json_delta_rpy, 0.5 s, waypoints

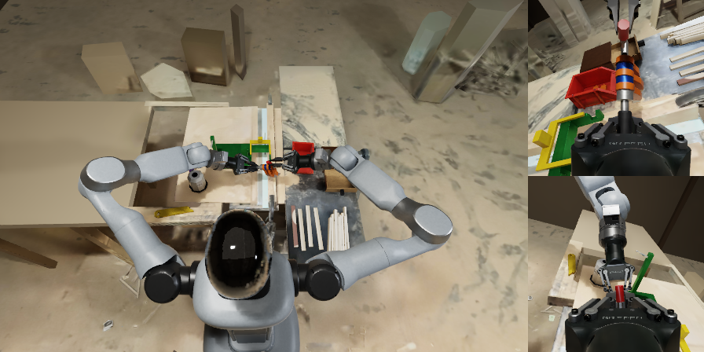R 471 -91 247, 22 90 -39, 95 -11 29, 13. L 514 -37 138, 19 -78 -59, -93 6 -37, 20. Camera -161 -40 1215, 51 -2 -86, -2 -100 2

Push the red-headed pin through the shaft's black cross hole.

{"right": {"position": {"x": 2.7, "y": -0.6, "z": -9.1}, "rotation": {"roll": 1.4, "pitch": 2.7, "yaw": -1.0}, "grip": 0.00}, "left": {"position": {"x": -0.3, "y": -0.1, "z": 0.0}, "rotation": {"roll": 0.0, "pitch": 0.0, "yaw": -0.1}, "grip": 0.00}}
